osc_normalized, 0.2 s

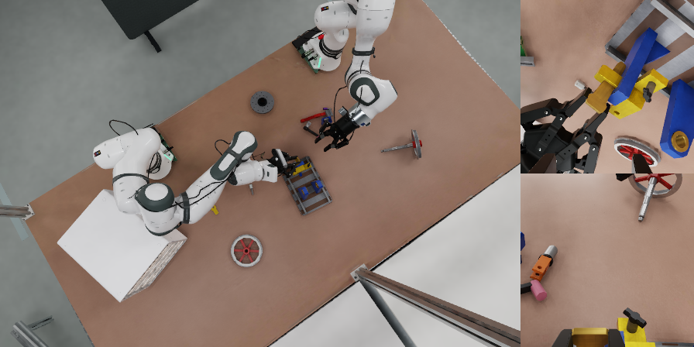R 380 38 146, 18 84 -51, 98 -15 10, 25. L 395 148 237, 1 -79 -62, 86 32 -39, 52. Camera 547 -258 1466, -16 9 -98, 56 83 -1

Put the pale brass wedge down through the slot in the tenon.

[0.000, 0.000, -0.002, 0.006, 0.001, 0.000, 1.00, -0.002, 0.001, 0.001, 0.000, 0.000, 0.000, -0.18]
